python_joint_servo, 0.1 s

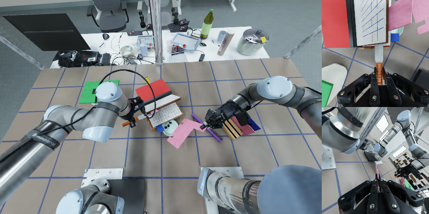R joints 64 -86 111 -50 -59 148, 315 -222 259, -47 80 -36, 47 58 67, 3. L joints -103 -85 -118 -67 89 54, 384 151 197, 0 0 -100, -91 -41 0, 21. Camera 181 -34 810, 42 3 -91, -2 -100 -5
right.servo_j([1.125, -1.508, 1.933, -0.866, -1.026, 2.579])
right.gripper.move(0.003)
left.servo_j([-1.792, -1.480, -2.054, -1.177, 1.561, 0.941])
left.gripper.move(0.021)

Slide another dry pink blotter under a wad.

right.servo_j([1.045, -1.644, 2.199, -0.976, -0.728, 2.503])
right.gripper.move(0.000)
left.gripper.move(0.000)
